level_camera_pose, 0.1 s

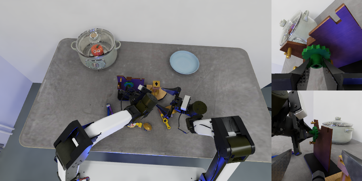R 131 674 312, -90 -6 44, 44 0 90, 88. L -27 679 364, -33 36 87, 70 72 -3, 20. Camera 820, 1 89 46, 100 -1 0
R533669328410494544544500590088 L493670341467536587570572497020

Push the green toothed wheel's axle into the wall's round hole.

L494670343467535587570571498000
